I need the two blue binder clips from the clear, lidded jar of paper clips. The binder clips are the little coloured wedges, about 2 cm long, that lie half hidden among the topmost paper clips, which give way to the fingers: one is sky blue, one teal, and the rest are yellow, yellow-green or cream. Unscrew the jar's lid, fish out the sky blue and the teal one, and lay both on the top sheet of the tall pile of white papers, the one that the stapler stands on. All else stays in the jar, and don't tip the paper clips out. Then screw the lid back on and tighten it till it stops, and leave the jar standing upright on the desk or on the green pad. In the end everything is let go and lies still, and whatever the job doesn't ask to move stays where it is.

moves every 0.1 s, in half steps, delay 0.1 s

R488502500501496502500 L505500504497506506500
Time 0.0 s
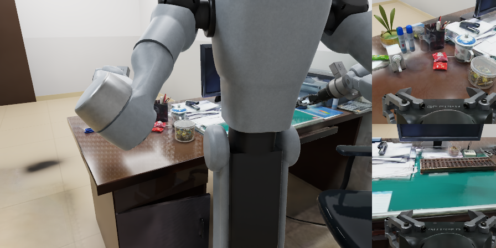C521 R624582520469557576592497540103e638543374 L453583497509559580599501488102e472533350

R475504501503494501500 L511500507492512514500
R450510501504486502500 L522500515489526529500e406460517
R429512502506480506500e535486508 L533500520485538541500e371442533
R416516502506476506500e541490515 L542500524485548550500
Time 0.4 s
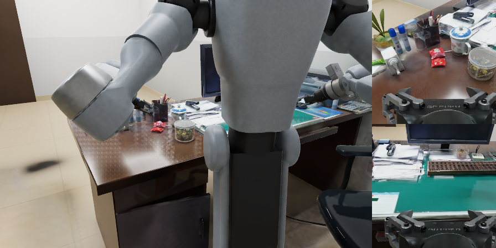C521 R617582520463554575589497546103e639543375 L455584499509566574596515475102e460528354

R409524499506474506500 L547498529488554555500
R406520501507474508500 L548504528487558554500
R406520501507474508500 L548504528485560550500e357416629
R404518502507472508500 L545508525483562547500e372410650
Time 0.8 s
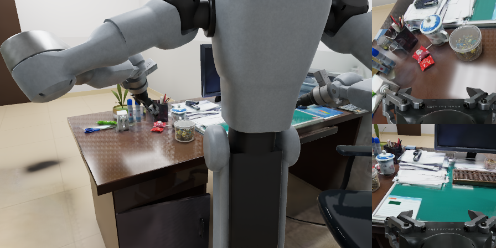C521 R598586521447549570579498561103e645544379 L463584505508577564566544439102e431516372

R404520502505472509500 L543508526485564546500
R407522503505474509500 L538512526485564546500
R407524503507476508500 L538512526484564544500
R409528502504478507500 L537512527484566540500
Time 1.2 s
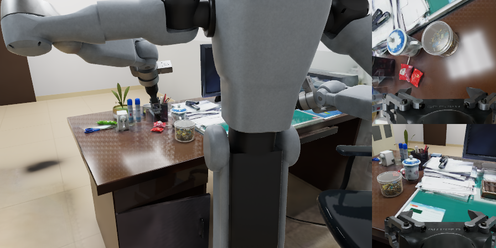C521 R579590521432542560566498575103e649550389 L472586510507586550515549414102e412499405

R409530502502478508500 L538514529483568535500
R409530502504478507500 L532516532482568533500
R410532504504480507500 L532514535484568532500
R409532502502480508500 L533514537485570530500
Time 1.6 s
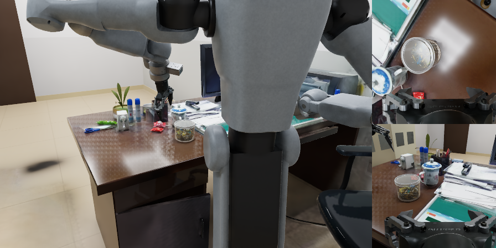C521 R560595521422537550553499585103e648559400 L481589515506593535459534416102e410487437

R407534503502480508500 L533518534483572526500
R410534504502480508500 L531518538483570523500
R410532504502480508500 L531518538484570521500
R412536507502480508500 L532522535484572516500
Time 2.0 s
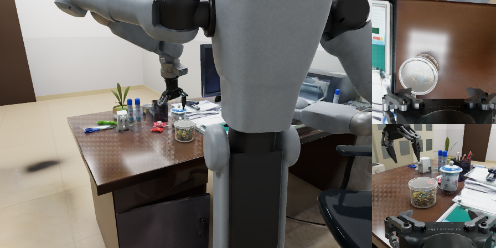C521 R542601522413531539541499591103e643567411 L489593521504598520416514447102e419477462

R410538508502480508500 L532526535482572513500
R421540511501482506500 L529524534483566510500
R429538513500482507500 L526522533484560509500
R451530512500488504500 L517516525488544507500
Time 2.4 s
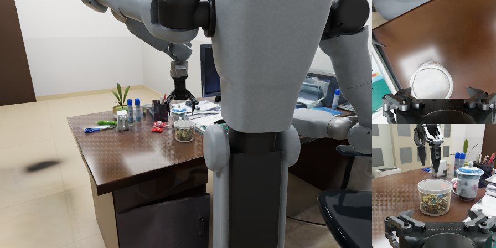C521 R525608523407525527527499596103e635574424 L496598526502600505400502496102e430473479

R467522510499492503500 L513512518493528504500
R483512503 L506506510497512502500
R494506501e504500511 L502502503
Re509498504
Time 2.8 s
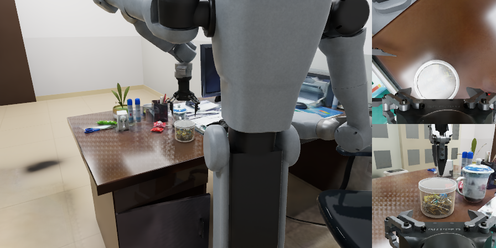C521 R519611525405524522522500597103e631576431 L499600529500600500401500513102e436473486

hold
hold
hold
R486504504 L502502499
R472508507 L502504499
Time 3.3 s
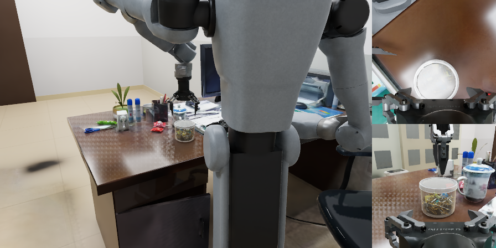C521 R519612525405524522522500598103e631576432 L498600529500600500401500513102e437473486

R445516509 L502506499
R429522513 L500508500
R422522513e465510543 L501510502e510490506
R423522514e471506549 L503510501e514488508
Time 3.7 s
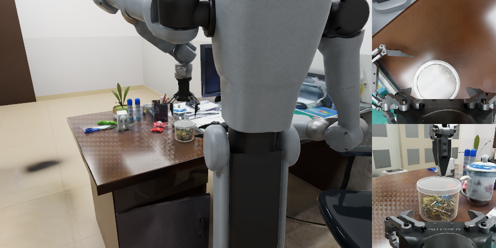C521 R508615527405524522523500597103e625578436 L499601529500600500401500514102e437474486

R434520510 L499508503
R445516509 L499508503
R465512507 L499506503
R479506503e510496529 L500506500
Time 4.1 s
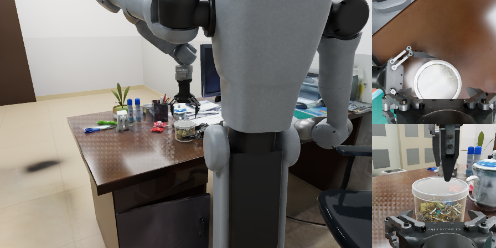C521 R496619530405524522522500598103e619579443 L499603529500600500401500514102e439473488

R489502502500500500460e518494524 Le506490503
R499506498501498497460 Le506488503
R501504497499500498460
R502502499500500500460
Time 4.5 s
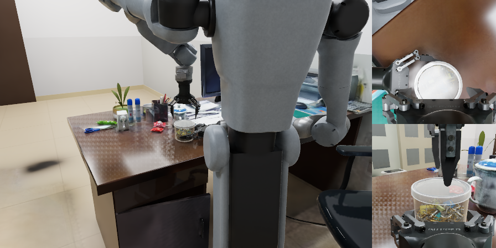C521 R494619530405523522522500598090e620579447 L499603529500600500401500514102e440472488

R502502499500500500460
R501504497500500500460
R501502497
R502502499
R501502497
R499502498
L502506499
L503514501
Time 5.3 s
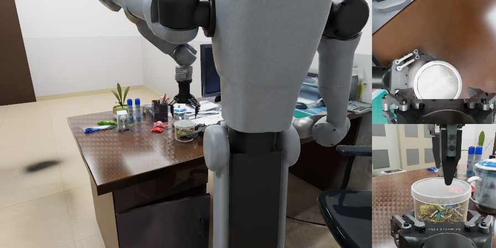C521 R494619530405523522522500597090e620579446 L499603529500600500401500513102e440472488

L502516499
L499518498
L500518500
L499518498e512496509
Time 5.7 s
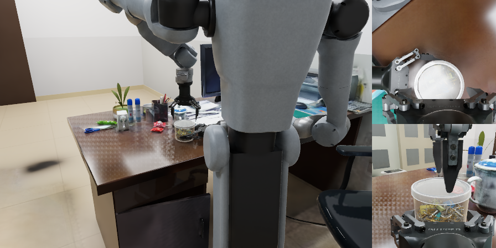C521 R494619530405523522522500597090e620579446 L500606529500600500401500513102e441473489

L499514498e512494509
L497506502
L498508504
L498512501
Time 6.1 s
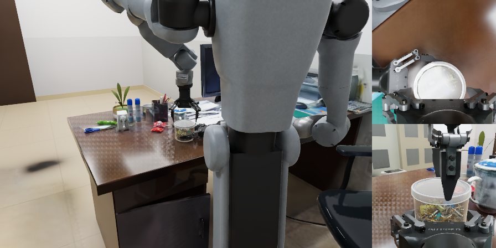C521 R494619530405523522522500597090e620579446 L500608529500600500401500513102e442473491

L499514498
L499508498
Le506494503
Le506492503
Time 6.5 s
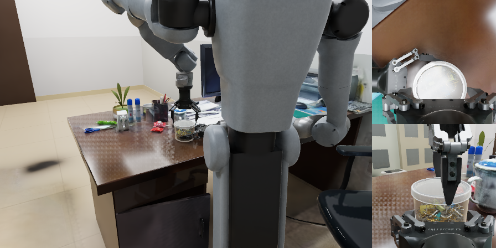C521 R494619530405523522522500597090e620579446 L500610529500600500401500513102e443474491

hold
hold
L500500500500500500460
L500500500500500500460
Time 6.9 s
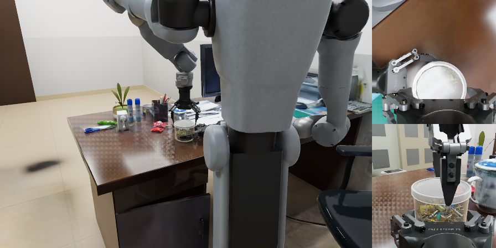C521 R494619530405523522522500597090e620579446 L499610529500600500401500514100e443473492

L502500499502500499460
L502500499500500500460
L502500499500500500460
hold
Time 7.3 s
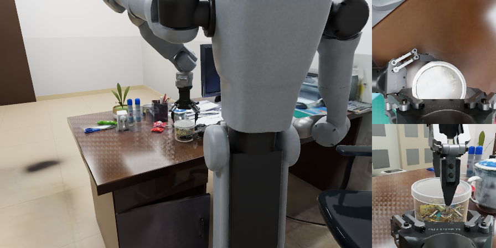C521 R494619530405523522522500597090e620579446 L499610529500600500401500513097e443473492

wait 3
L500500500500484500490
L500500500500468500490
L500500500500440500490
L502500499500416500490
L502500499500402500490
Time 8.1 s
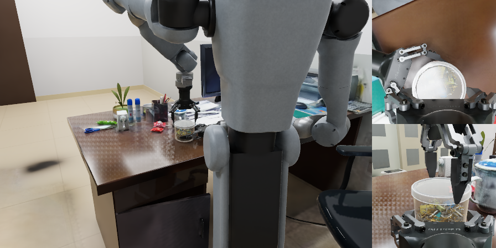C521 R494619530405523522522500597090e620579446 L499610529500600500402500479097e443474491

L502500499500396500490
L502500499500394500490
L503500501500396500490
L503500501499408498490
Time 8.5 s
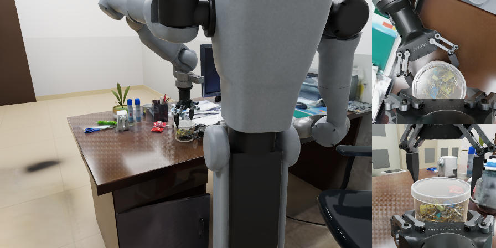C521 R494619530405523522522500597090e620579446 L499610529499600500446500416097e440479490

L503500501501422497490
L503494501502458499490
L503488501500492500490e509476504
L503476501e515456505
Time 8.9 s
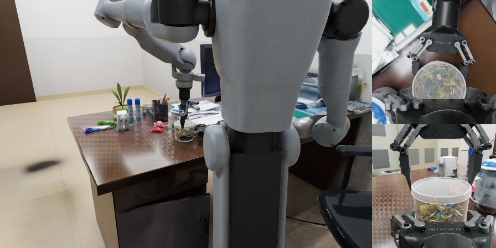C521 R494619530405523522522500597090e620579446 L499609529499600500487500401097e436484488

L503466501
L502478499
L500494496
L500500496
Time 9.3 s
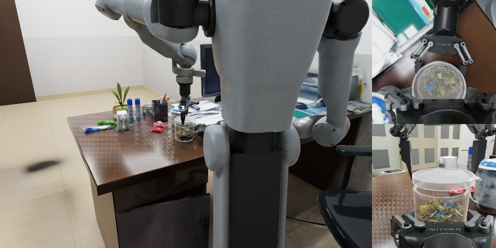C521 R494619530405523522522500597090e620579446 L499605530499600501486501401097e438479488

hold
hold
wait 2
L484494496
L470490492
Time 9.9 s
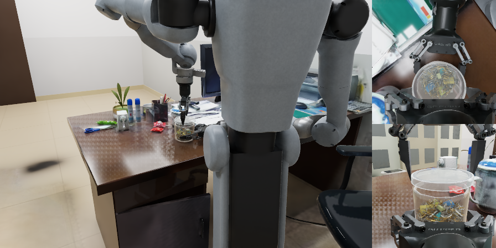C521 R494619530405523522522500597090e620579446 L499605529499600500486500401097e437478487

L437488488
L416490479e463462448
L400502475e460464442
L397510474
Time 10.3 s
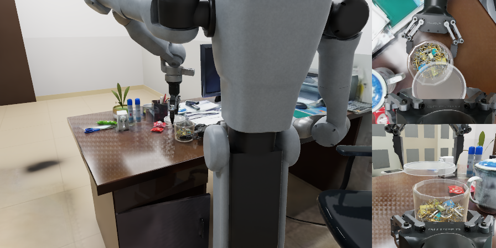C521 R494619530405523522522500597090e620579446 L485603526500600500486500401097e431474480

L411530478
L433542483
L458562492
L474576494
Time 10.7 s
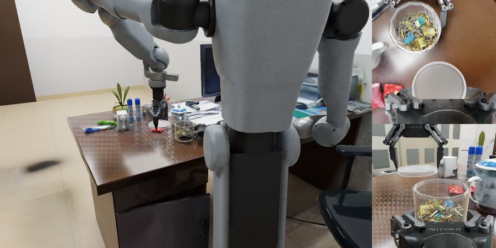C521 R494619530405523522522500597090e620579446 L469609522500600500486500401097e424475472

L485572495
L487562498
L493544500e512514521
L497530502e513508518
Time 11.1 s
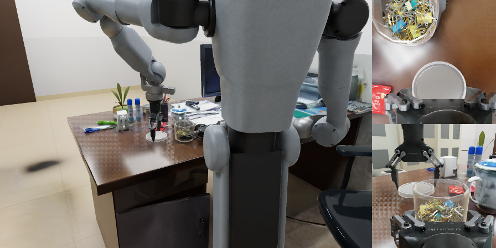C521 R494619530405523522522500597090e620579446 L467623521500600500486500401097e425481475

L498518501
L497514499
L500506500
hold
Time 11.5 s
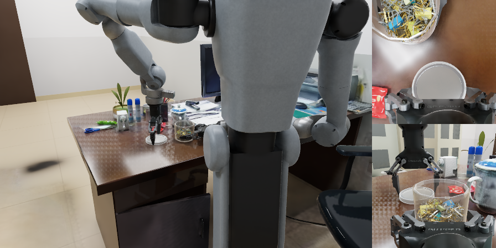C521 R494619530405523522522500597090e620579446 L466626521499600500486500401097e427482477

L500502500500500500514
L500502500500500500505
hold
hold
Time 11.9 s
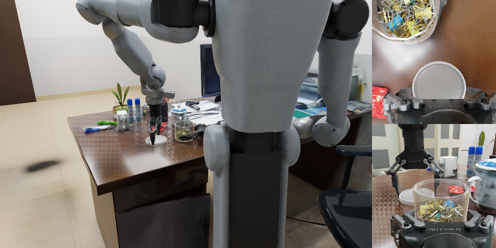C521 R494619530405523522522500597090e620579446 L466626521499600500486500401100e427482477

hold
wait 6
L500488500
L500478500
L501450502501508502460
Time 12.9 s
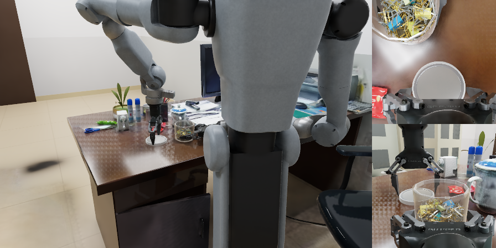C521 R494619530405523522522500597090e620579446 L466625521499600500486500401101e427481477

L503428501501516506460
L513410506504530511460
L519404505506542518460
L544418509507548519465
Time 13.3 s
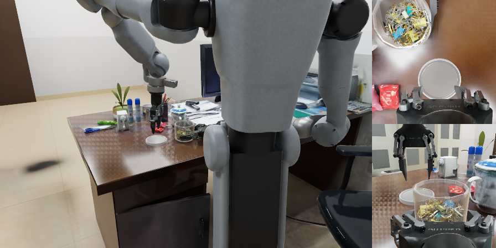C521 R494619530405523522522500597090e620579446 L467610523493600502471500404054e428472476

L563436512508550518477
L583468517511552519491
L597490525513552518500
L600510521511548515500
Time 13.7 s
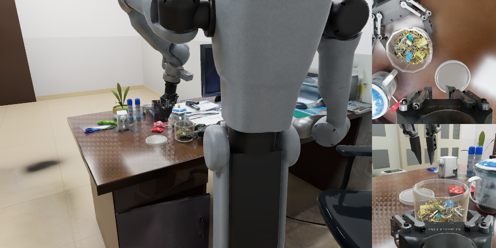C521 R494619530405523522522500597090e620579446 L480600527482597515439500421025e440462484

L591516521511544512500
L564516514509532508500
L542510508507520505500
L516504504504508502500
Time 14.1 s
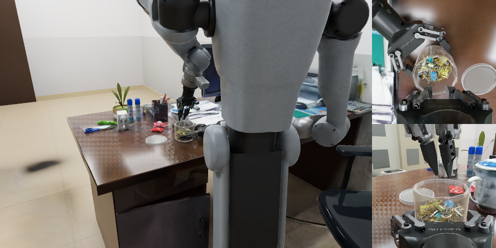C521 R494619530405523522522500597090e620579446 L497602531480594527420500440025e456462496

L506502499
hold
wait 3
L499510505501510502500
L496522509501520502500
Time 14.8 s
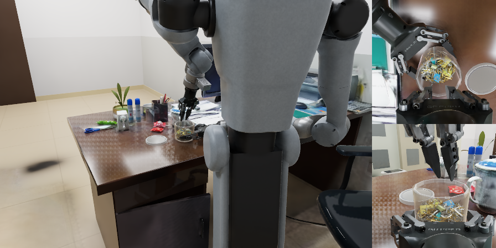C521 R494619530405523522522500597090e620579446 L498603532480594529418500443025e458463497

L490544510501518502500
L487556517501514502500
L488552516501506502500
L488540516
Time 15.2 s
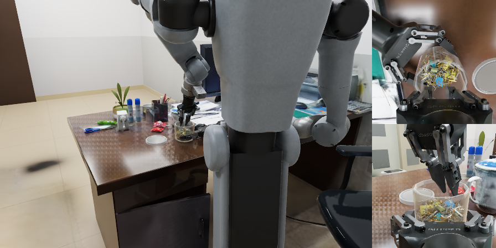C521 R494619530405523522522500597090e620579446 L497612534483593532411500454025e460467500

L492528514
L492522509
L497514506e491518501
L497510502e488514500
